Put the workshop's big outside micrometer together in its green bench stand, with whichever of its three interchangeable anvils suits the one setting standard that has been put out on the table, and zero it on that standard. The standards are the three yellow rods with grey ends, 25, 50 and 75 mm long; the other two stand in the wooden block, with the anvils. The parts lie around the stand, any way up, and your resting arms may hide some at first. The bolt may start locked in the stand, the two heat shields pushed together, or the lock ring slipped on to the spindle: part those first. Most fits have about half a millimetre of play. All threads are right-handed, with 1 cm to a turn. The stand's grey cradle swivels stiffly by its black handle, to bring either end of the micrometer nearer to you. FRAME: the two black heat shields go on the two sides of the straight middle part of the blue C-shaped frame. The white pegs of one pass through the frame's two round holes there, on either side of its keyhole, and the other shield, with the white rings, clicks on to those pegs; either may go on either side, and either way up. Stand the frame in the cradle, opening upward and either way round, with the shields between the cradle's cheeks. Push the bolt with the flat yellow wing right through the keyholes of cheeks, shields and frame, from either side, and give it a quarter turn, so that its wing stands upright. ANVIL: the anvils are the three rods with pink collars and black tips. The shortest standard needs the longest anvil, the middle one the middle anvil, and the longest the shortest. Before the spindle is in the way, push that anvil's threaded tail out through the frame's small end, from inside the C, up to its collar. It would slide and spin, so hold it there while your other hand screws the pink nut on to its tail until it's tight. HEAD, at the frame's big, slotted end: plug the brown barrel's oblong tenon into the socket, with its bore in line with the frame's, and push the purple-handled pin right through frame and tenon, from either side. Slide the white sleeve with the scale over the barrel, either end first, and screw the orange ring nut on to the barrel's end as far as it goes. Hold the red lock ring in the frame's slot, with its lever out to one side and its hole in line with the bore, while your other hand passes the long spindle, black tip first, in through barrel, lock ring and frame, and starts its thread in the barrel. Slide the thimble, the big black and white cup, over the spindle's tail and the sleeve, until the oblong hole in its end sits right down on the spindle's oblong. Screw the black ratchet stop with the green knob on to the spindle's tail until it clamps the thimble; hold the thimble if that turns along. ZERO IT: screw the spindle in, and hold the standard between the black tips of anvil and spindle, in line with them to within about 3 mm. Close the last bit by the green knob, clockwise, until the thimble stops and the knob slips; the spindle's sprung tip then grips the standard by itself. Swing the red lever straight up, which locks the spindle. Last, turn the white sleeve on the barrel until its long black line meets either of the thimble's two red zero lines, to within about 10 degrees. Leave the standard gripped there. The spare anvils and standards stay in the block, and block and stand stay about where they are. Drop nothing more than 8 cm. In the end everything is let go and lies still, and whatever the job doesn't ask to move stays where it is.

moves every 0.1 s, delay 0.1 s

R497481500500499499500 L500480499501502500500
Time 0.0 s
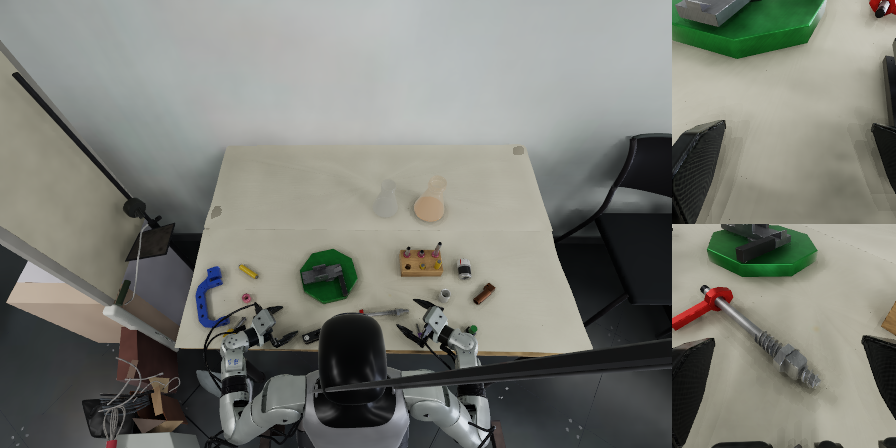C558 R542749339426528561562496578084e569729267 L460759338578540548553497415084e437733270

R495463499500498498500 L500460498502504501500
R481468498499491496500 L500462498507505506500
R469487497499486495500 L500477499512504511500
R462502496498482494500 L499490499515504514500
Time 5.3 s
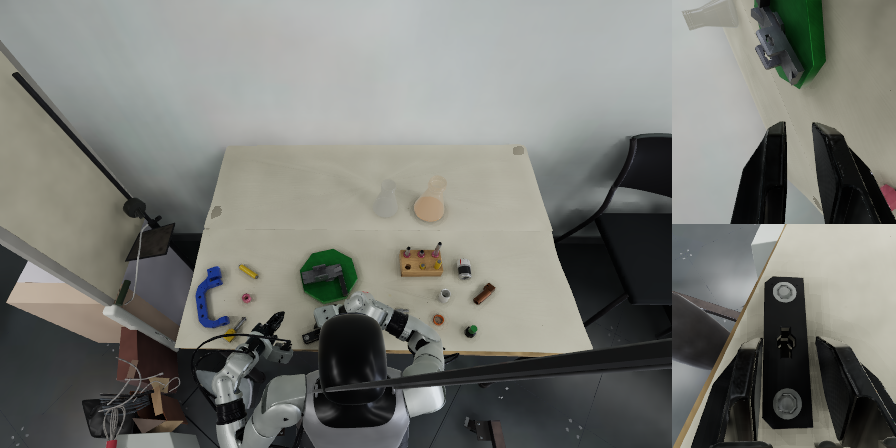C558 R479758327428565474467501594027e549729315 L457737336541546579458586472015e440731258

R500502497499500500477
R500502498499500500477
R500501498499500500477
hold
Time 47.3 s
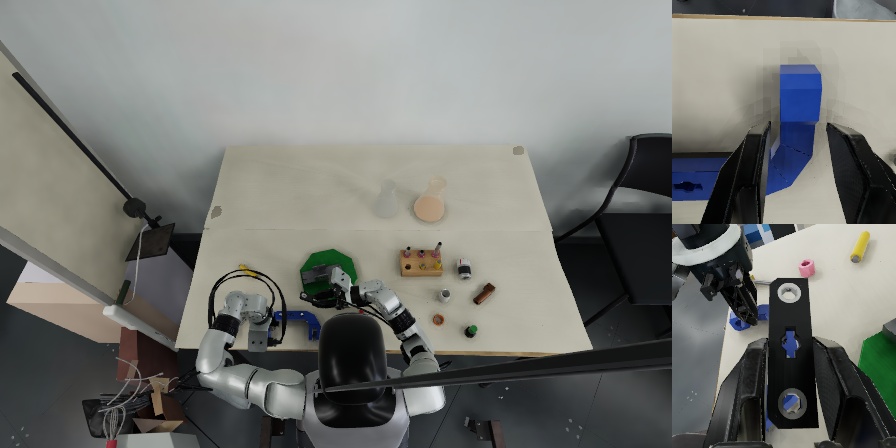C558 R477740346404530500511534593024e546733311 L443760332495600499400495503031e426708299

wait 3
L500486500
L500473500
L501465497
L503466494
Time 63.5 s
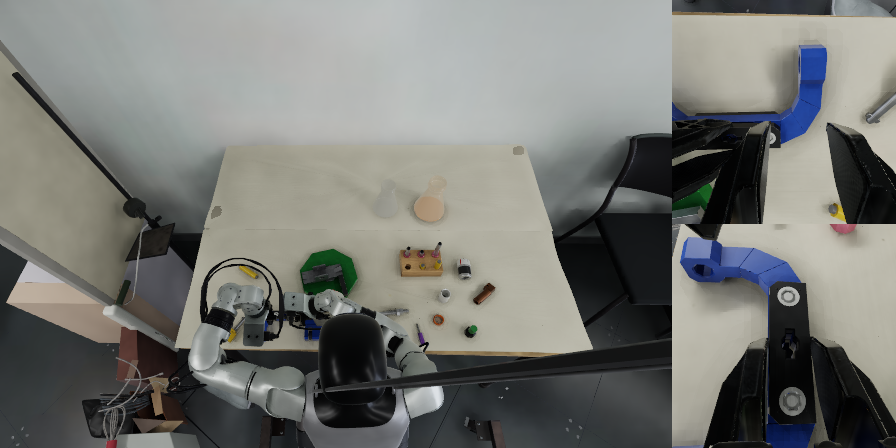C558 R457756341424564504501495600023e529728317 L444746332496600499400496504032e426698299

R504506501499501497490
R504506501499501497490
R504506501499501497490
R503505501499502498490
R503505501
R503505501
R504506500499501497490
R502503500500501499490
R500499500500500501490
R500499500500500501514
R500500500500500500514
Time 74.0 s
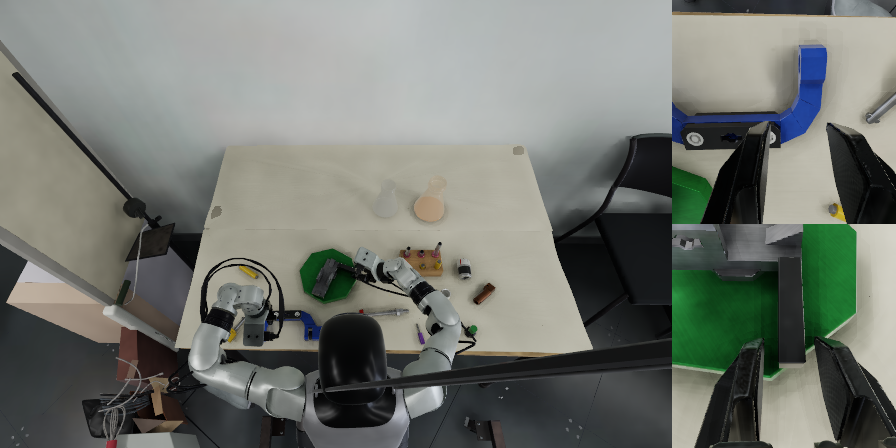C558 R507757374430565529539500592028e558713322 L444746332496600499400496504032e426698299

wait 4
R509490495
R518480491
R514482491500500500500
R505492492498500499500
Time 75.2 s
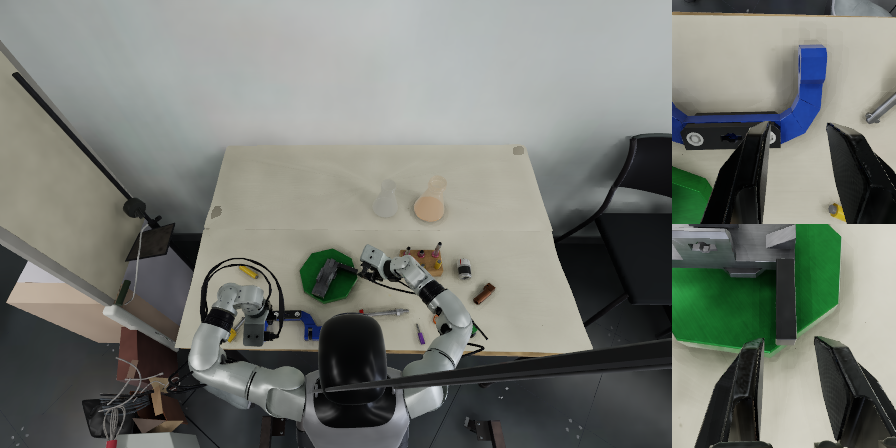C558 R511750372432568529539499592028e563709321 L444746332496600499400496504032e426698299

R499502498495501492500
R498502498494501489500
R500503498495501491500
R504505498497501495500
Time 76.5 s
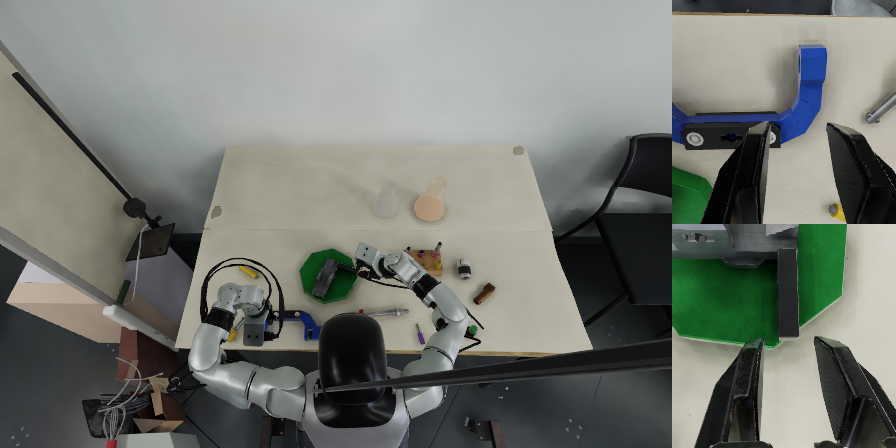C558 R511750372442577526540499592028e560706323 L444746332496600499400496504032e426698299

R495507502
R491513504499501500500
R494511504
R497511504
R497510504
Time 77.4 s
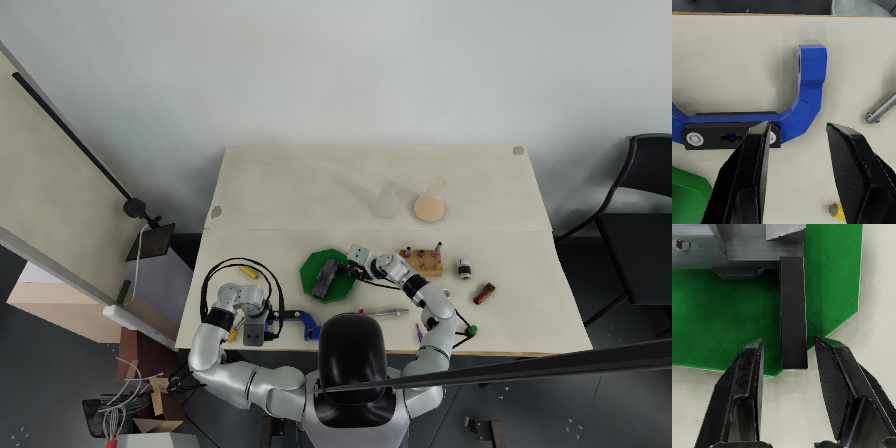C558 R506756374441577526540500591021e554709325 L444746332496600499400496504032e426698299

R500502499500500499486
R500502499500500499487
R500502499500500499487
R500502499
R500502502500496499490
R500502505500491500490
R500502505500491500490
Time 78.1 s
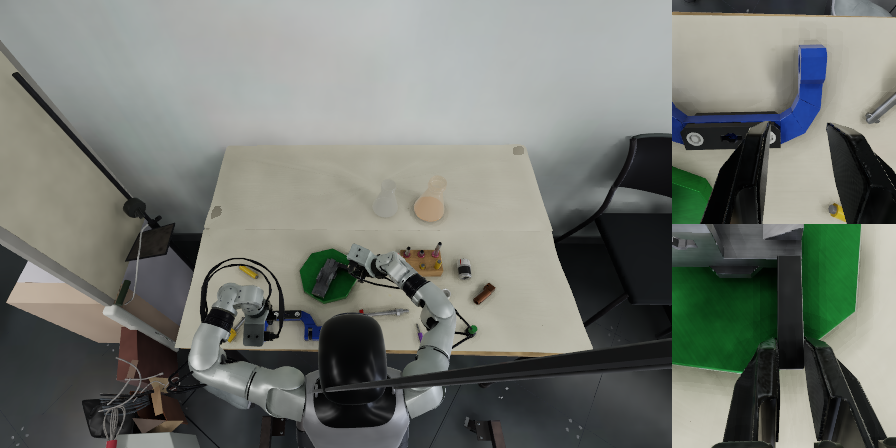C558 R506756375441577525538500593014e553708325 L444746332496600499400496504032e426698299

R500502506500491500490
R499502506500490500490
R500502506500491500490
R501502503500495500490
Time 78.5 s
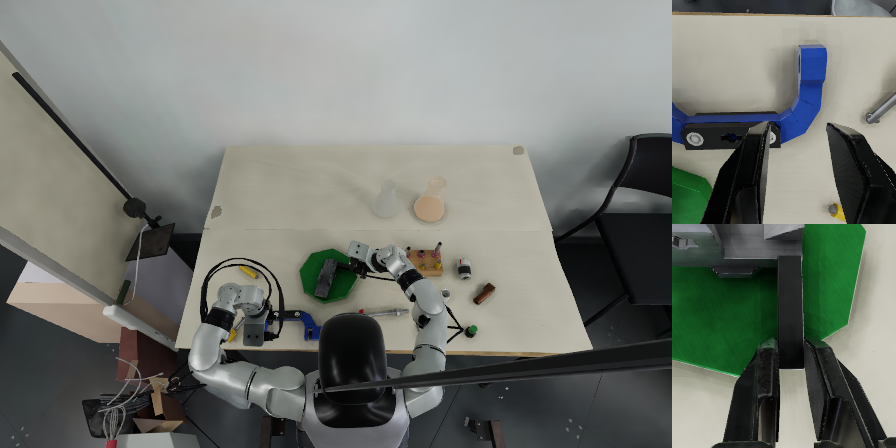C558 R506756377439577517527500596014e548708327 L444746332496600499400496504032e426698299

R501502501
R500501500500500500515
R500501500500500500515
R500501499500500500512
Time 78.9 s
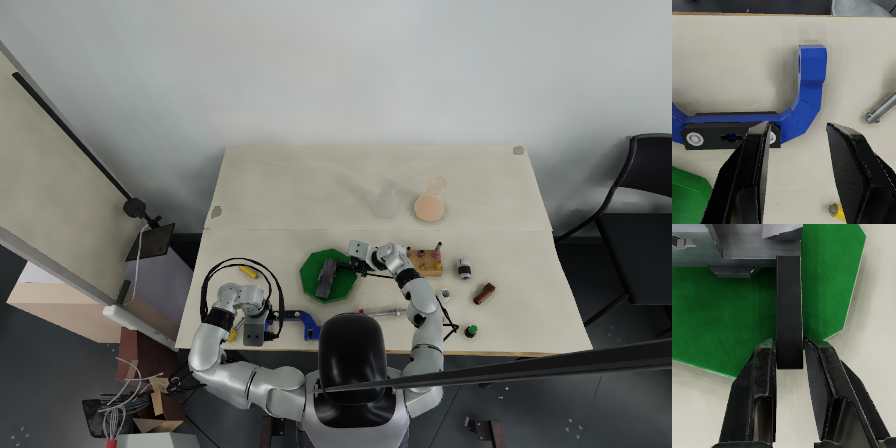C558 R506756377438577516524500597021e546708328 L444746332496600499400496504032e426698299

hold
hold
R502499501
hold
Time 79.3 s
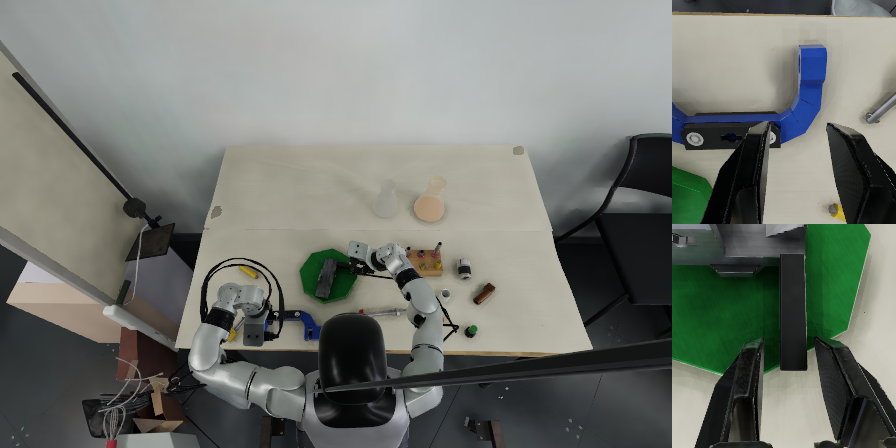C558 R506756377438577515524499597028e546708328 L444746332496600499400496504032e425699299

hold
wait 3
R507489498 L499502496502498496506
R514481497 L498504493504496493506
R514478496 L497502494506496493500
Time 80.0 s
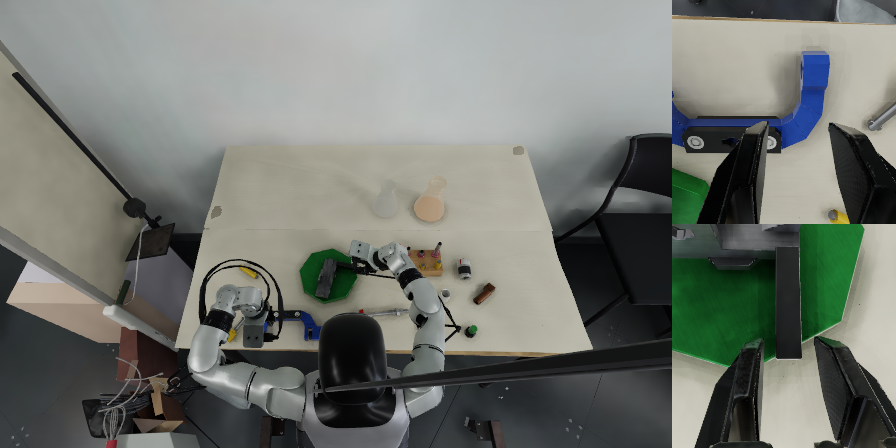C558 R509755377439578517525499597028e548707328 L443748331499600499400499501035e425698297

R503483496 L500498501507498495500
R498489497 L499499500511497496500
R496494499 L498501496514495496500
R496495500 L497498500514497499500
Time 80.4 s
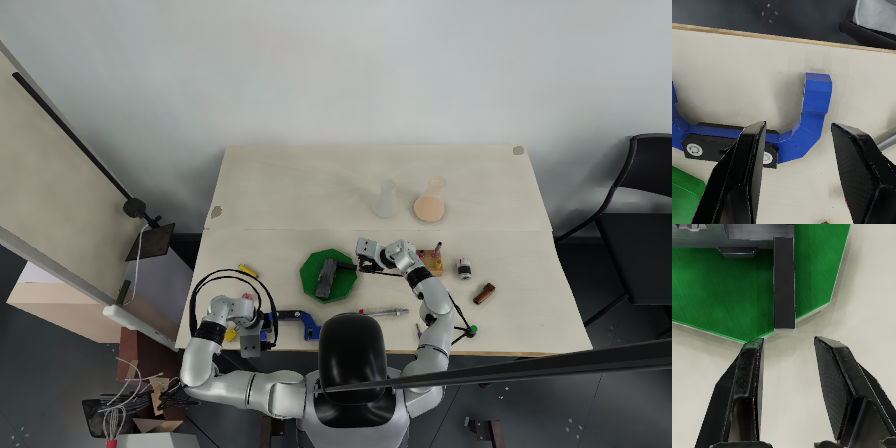C558 R512751376440578516524499597028e553705327 L442750325506600503400506494037e424695290

R497495501 L504491514519502501500e519440491
R497496501 L506492514519502500500e520450493
R497496501 L496504496512499503500
R498496501 L498515486503498499500
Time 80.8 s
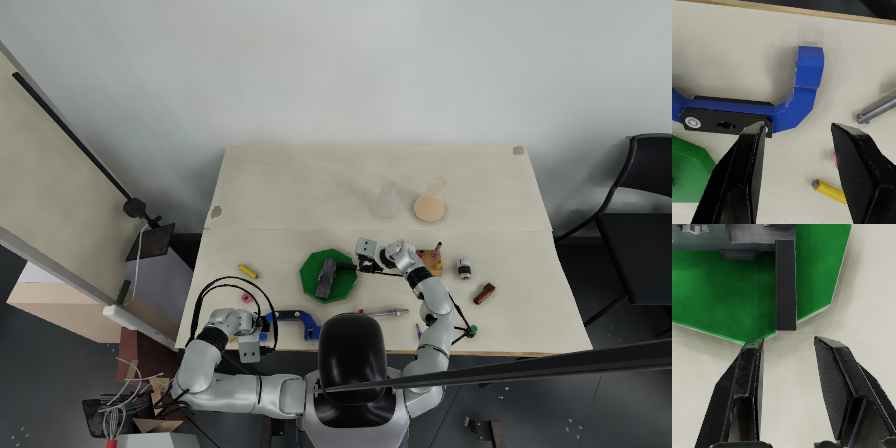C558 R512750376439578516524499597028e553705327 L442747328503597523400504495037e429677284

R498497501 L496509490505501503500
L495506492507503506500
L495506492508504507500e500499486
L496506492504502505500
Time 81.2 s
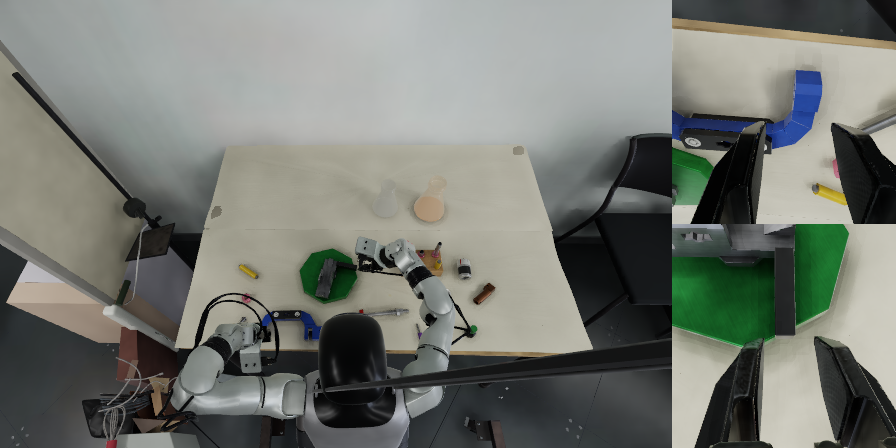C558 R511750376439577516524499597028e553704327 L442749326501595531400501498037e431674281

L495506491
L496506493
L497503497
L497503497
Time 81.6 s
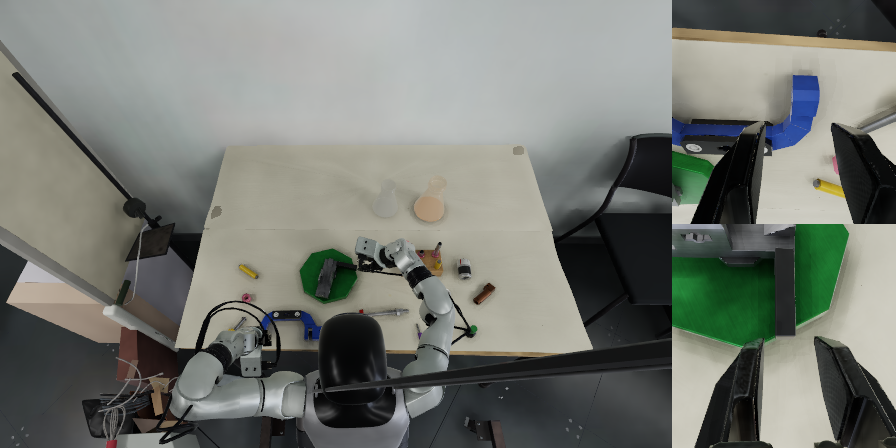C558 R511750376438577516524499597028e553704327 L442750324499594533400499499037e430674279

L497502497
L498502498
L498501499
hold
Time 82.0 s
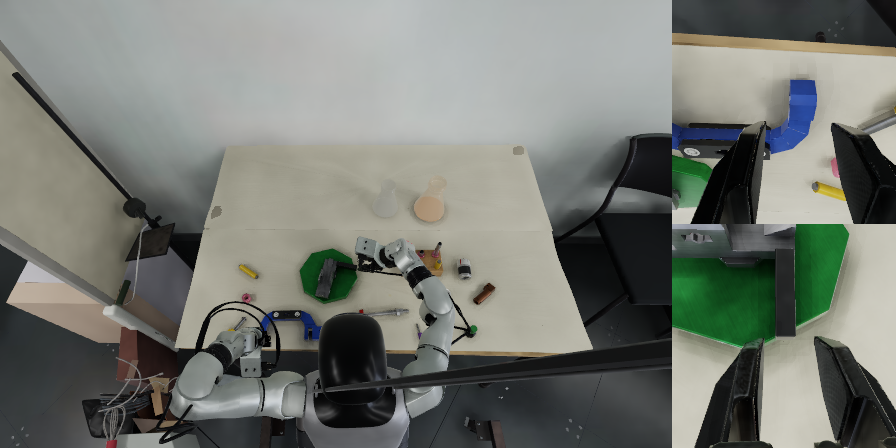C558 R511750376438577516524499597028e553704327 L441751324498594533400498499037e430674279

hold
hold
Le493511493
Le488523487
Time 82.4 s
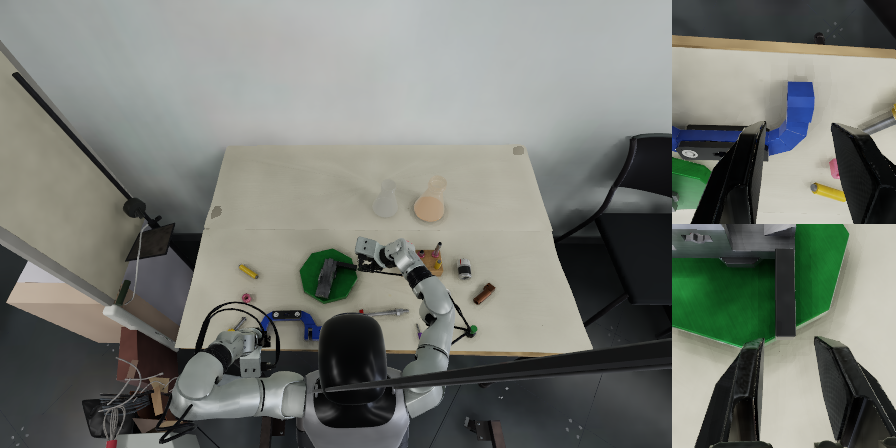C558 R511750376438577516524499597028e553704327 L441751324498594533400498499037e430675278

L499503496e486531485
L497509487494499500500e488534487
L498514483491500500500e490538490
L499518478488501501500e493541494
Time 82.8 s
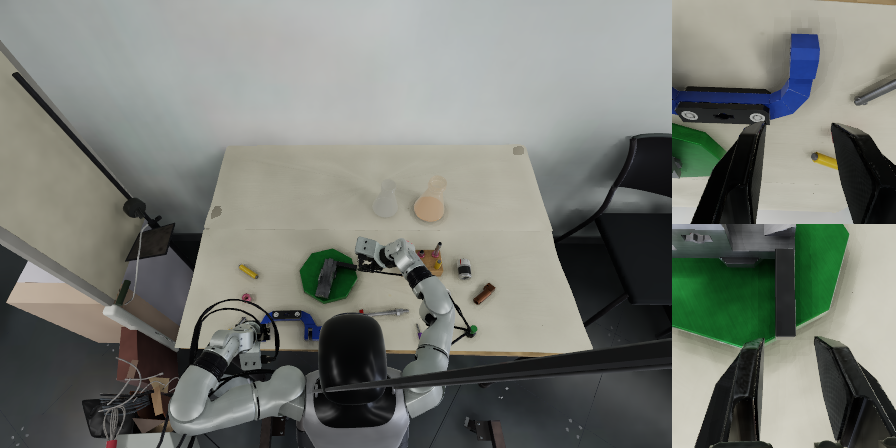C558 R511750376438577516524499597028e553704327 L441746329499590543400499498037e426684273

L498521476487502503500e496533498
L499520478487503503500
L500514484491503502500
L501506494496502501500
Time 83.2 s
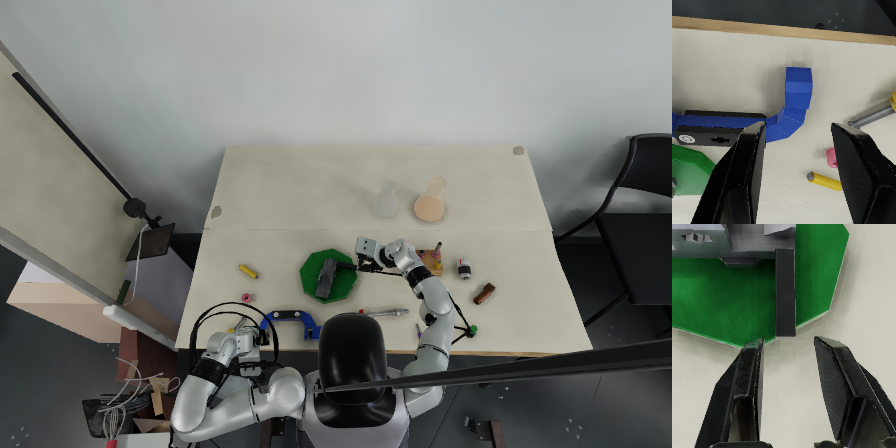C558 R511750376438577516524499597028e553704327 L440750324498594535400499497037e425693271

L502502499
L503499503
L504498505
L504497506503501499500
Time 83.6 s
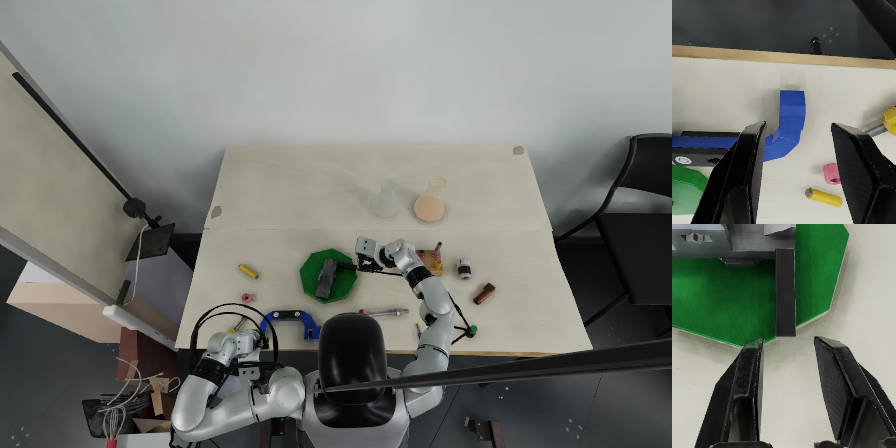C558 R511750376438577516524499597028e553704327 L440751322497595531400497498037e425694271

L504497505
L502497504
L502498503
L501499502
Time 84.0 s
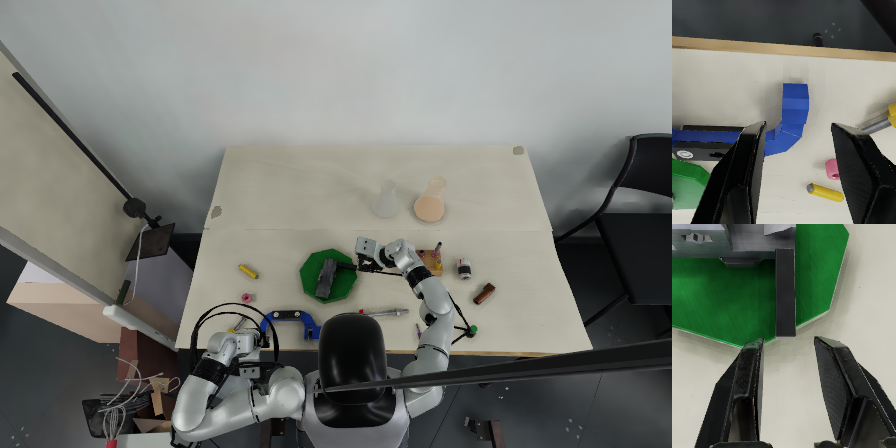C558 R511750376438577516524499597028e553704327 L440751323497594533400498498037e425694271

hold
hold
L500508505
L500515507501501501500
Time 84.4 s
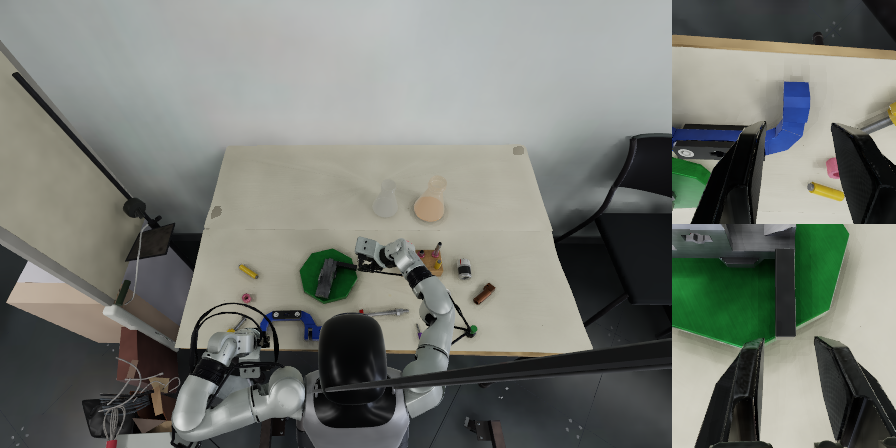C558 R511750376438577516524499597028e553704327 L441751324497594533400498498037e425694272

L500515507
L499513506
L499512505e499488513
L498511505e500487513
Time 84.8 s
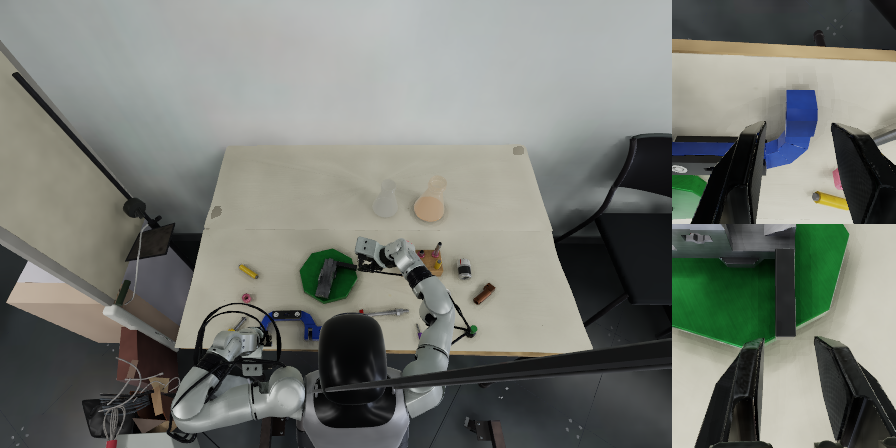C558 R511750376438577516524499597028e553704327 L441756325497594533400497500037e424692275

L499507508
L500503512504500499500
L500504506
L499506502
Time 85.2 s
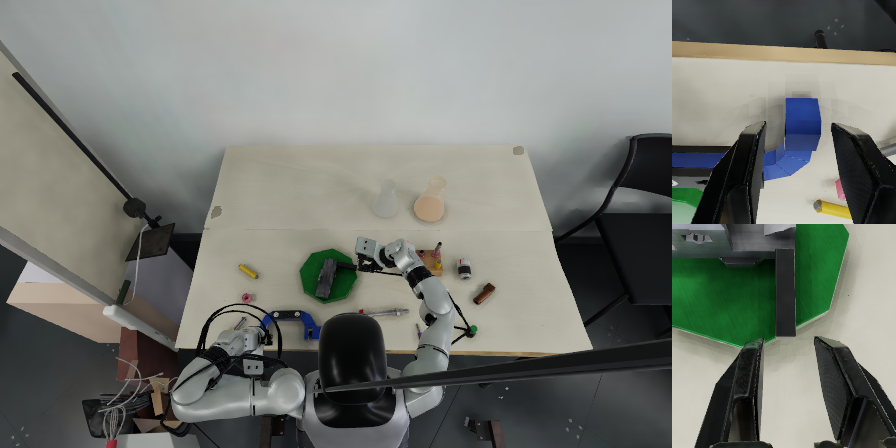C558 R511750376438577516524499597028e553704327 L441759327497594534400497500037e424689279

L499507502
L498506502
L499504501
L499502500
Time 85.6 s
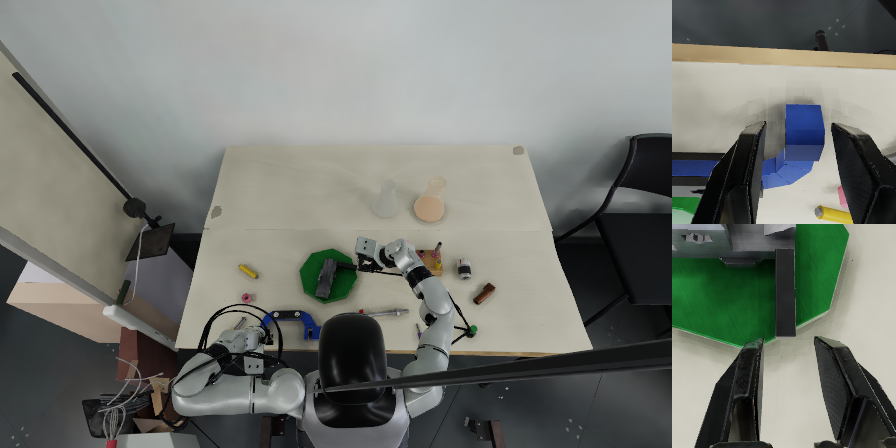C558 R511750376438577516524499597028e553704327 L441761328497594534400497500037e424689282

hold
L499501499500500500463
L499501499500500500463
L499501499500500500477
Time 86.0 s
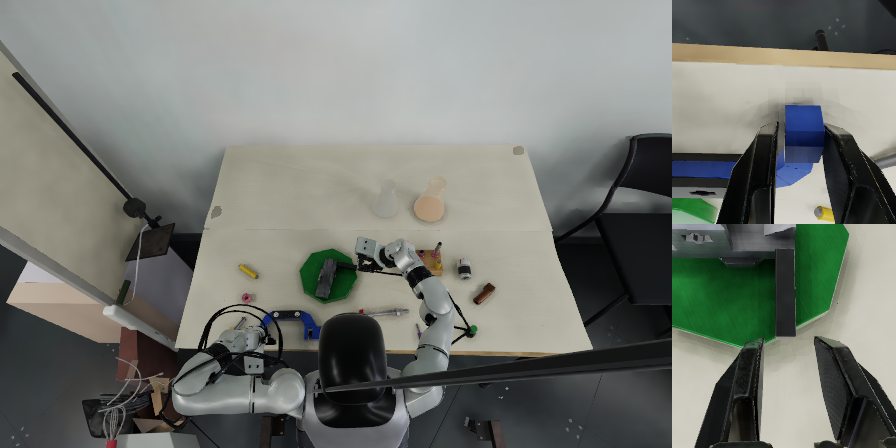C558 R511750376438577516524499597028e553704327 L441761328498594534400498500020e424688282

L499501499500500501482
L499501499500500501482
L499501499500500501482
L498501500
L498501500
L498501500
hold
R498493496498502507500 L499489499
R496486493496504514500 L499477499
R494485490495504517500 L511469501501497501490
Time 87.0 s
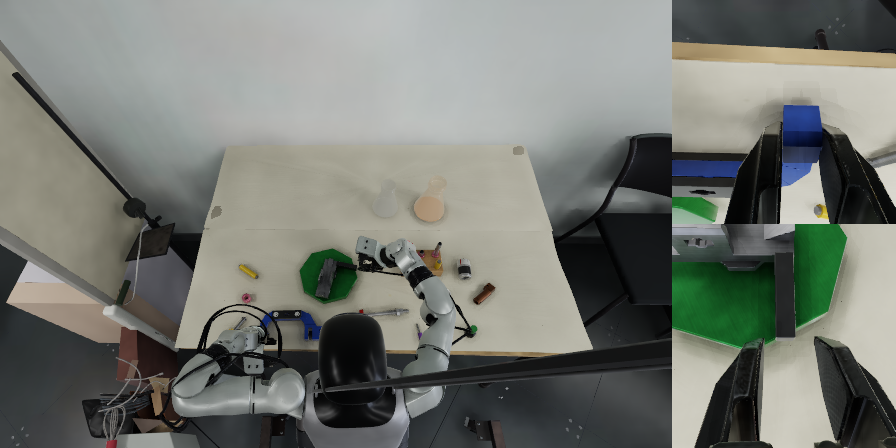C558 R511748376435575516525501597028e554705326 L440760328496594534400496499018e424689281

R494489491495504516500 L527468504502495499490
R495491492496503514500 L534469506503494498490
R495493493497503513500 L536470509504491497490
R496494494497503513500 L536472512505489497490
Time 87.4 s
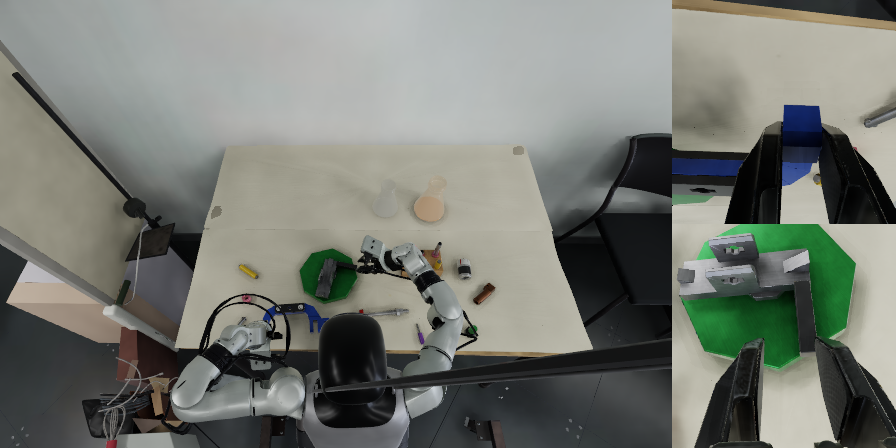C558 R509745373424563515528512595028e558706324 L446750329492593535401494492018e424689280

R496494494497503513500 L537473512505488497490
R497495496498503510500 L526480509504491497490
R497496495498503510500 L524480513504489495490
R497497494497503512500 L525478518504487494490
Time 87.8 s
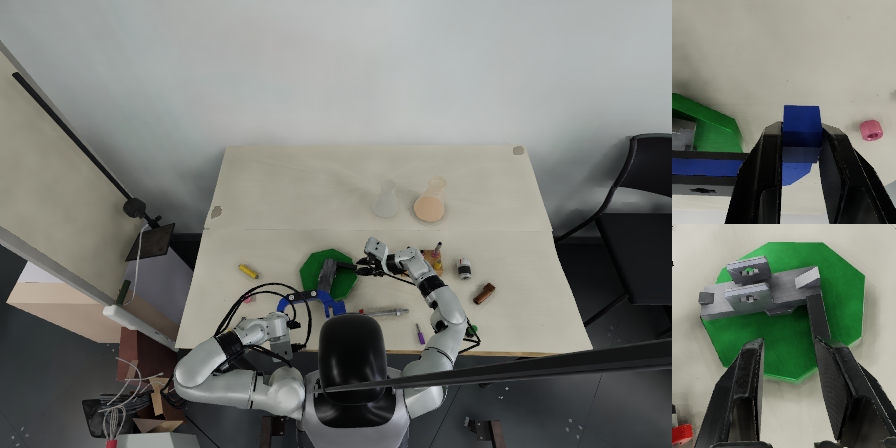C558 R508743371416553515529520593028e560709322 L457742333489592538402496481018e426684290

R497497494496503513500 L530475522505486493490
R496498493496504515500 L527476526504483491490
R495500492496504517500 L525477530503481489490
R495499494497503514500 L517481527503484490490
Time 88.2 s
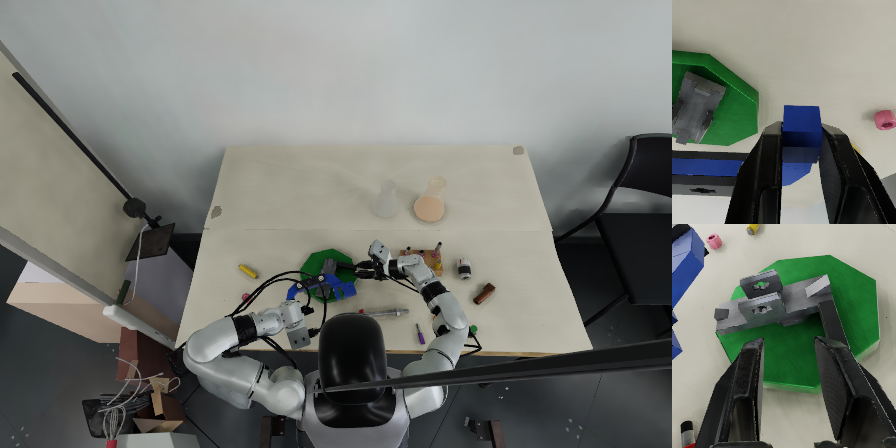C558 R507743368410541516530530591028e562713320 L465736339488592537406501466018e431678300

R495500494498503515500 L515483527502485488490e509498512
R495504492496504517500 L516483530501485485490e508500512
R495510491495505519500 L516483533499484483490
R495511492495506520500 L515482533498484482490
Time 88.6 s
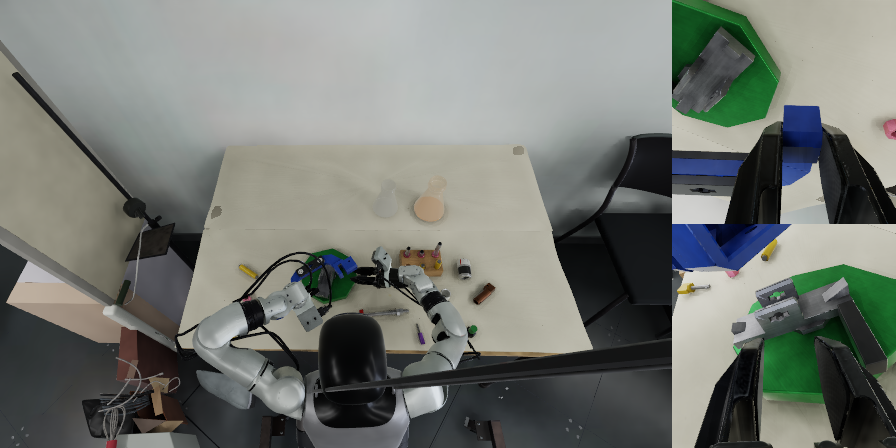C558 R505745366405524519527540587028e562718316 L469733348492594533415511448018e435677306

R498507495497504513500 L512485528495485481490
R501502498499502506500 L512486525494487480490
R502500499 L511487522493488480490
R501501499 L510486521493489480490
